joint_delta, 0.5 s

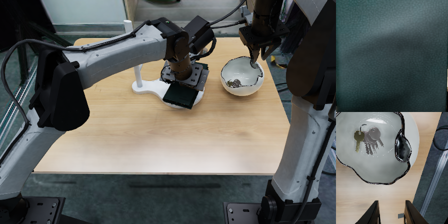R joints 4 121 120 -90 11 -6, 397 -313 166, 0 -20 -98, 18 -96 20, 26. L joints -50 146 138 -60 -7 -28, 388 -115 62, 32 -19 -93, -36 -93 6, 90. Camera -60 -77 556, 56 3 -83, 3 -100 -2

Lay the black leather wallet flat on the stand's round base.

R500500500500500500501 L504529499513469494493
